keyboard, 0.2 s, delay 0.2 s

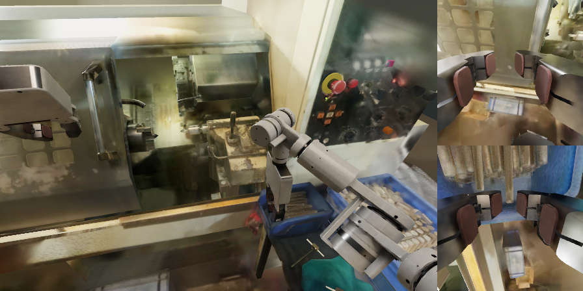R 229 745 509, 8 100 -5, 5 -5 -100, 31. L -407 300 449, -30 72 63, 93 8 35, 44. Base. Camera 806, 0 60 80, 100 0 0

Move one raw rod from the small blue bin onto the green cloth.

R> d3 x1 L> x1
